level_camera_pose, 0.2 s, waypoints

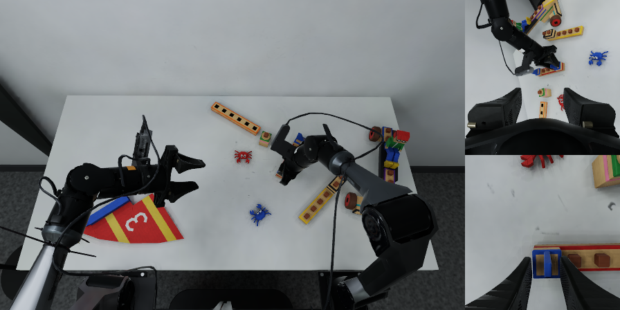R 169 832 345, -22 97 14, 50 -1 87, 28. L -76 602 234, 81 52 29, -29 77 -58, 53. Camera 884, 1 91 42, 100 -1 0
R542708336478597514550499587028 L481650309581552529471577442053

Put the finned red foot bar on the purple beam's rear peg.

R542708336478597514550499587000 L481651309581552529471577442052
